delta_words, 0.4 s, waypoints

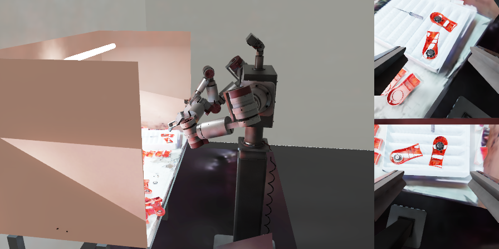R -34 712 2064, -50 86 -1, -4 -1 100, 82. L -69 730 1911, -34 71 61, 87 0 49, 81. Camera 863, 0 34 94, 100 0 0

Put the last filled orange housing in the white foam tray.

done
